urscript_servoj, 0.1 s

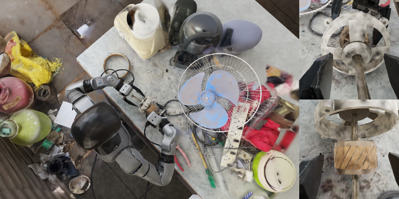R joints -19 -51 21 -28 14 12 58, 205 -40 40, 5 83 -56, 95 13 28, 75. L joints 4 50 -4 -37 -32 19 -48, 188 38 59, 23 -94 -24, -97 -24 1, 57. Camera 150 -93 938, 9 11 -99, 75 -66 -1
servoj([-0.3261, -0.8978, 0.3622, -0.4900, 0.2423, 0.2095, 1.0190]) # right
rq_move(17) # right
servoj([0.0742, 0.8661, -0.0752, -0.6539, -0.5565, 0.3316, -0.8331]) # left
rq_move(72) # left

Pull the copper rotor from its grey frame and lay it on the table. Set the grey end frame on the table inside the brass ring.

servoj([-0.3367, -0.8774, 0.3926, -0.4824, 0.2118, 0.2167, 1.0034]) # right
rq_move(20) # right
servoj([0.0455, 0.8469, -0.1165, -0.6524, -0.5388, 0.3532, -0.8089]) # left
rq_move(75) # left
